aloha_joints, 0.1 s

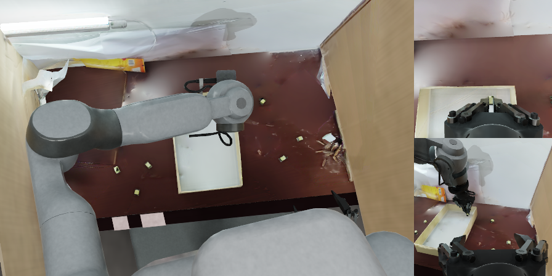R joints 9 -70 -146 140 6 29 10, 125 -219 222, 85 13 -51, 14 -99 -2, 89. L joints -10 -85 83 -82 -141 9 -67, 426 -85 31, 28 2 -96, -16 -98 -6, 9. Camera 123 16 1340, 16 -4 -99, -23 -97 0
[-0.168, -1.481, 1.443, -1.424, -2.456, 0.152, -1.168, 0.10, 0.166, -1.230, -2.557, 2.451, 0.104, 0.498, 0.170, 1.00]

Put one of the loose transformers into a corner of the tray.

[-0.132, -1.491, 1.404, -1.383, -2.422, 0.185, -1.177, 0.03, 0.166, -1.230, -2.557, 2.451, 0.104, 0.498, 0.170, 1.00]
